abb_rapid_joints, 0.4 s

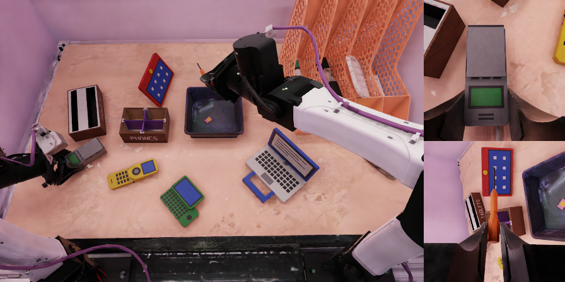R joints 38 99 76 -5 9 66, 410 17 217, 78 41 -47, -15 -61 -78, 13. L joints 42 99 46 -33 59 94, 286 391 30, 58 -62 -53, -77 -63 -11, 46. Camera -24 18 701, 48 -1 -88, -1 -100 0
T_ROB_R: MoveAbsJ [37.7,98.8,76.2,-5.2,8.5,65.7], vmax, fine, tool0;
T_ROB_R: g_MoveTo 13.3;
T_ROB_L: MoveAbsJ [41.7,99.4,45.9,-32.9,59.2,94.1], vmax, fine, tool0;
T_ROB_L: g_MoveTo 45.9;

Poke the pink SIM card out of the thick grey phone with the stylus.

T_ROB_R: MoveAbsJ [37.7,98.5,75.9,-5.5,8.3,65.6], vmax, fine, tool0;
T_ROB_R: g_MoveTo 0.0;
T_ROB_L: MoveAbsJ [42.5,100.5,45.1,-38.5,59.7,94.9], vmax, fine, tool0;
T_ROB_L: g_MoveTo 0.0;
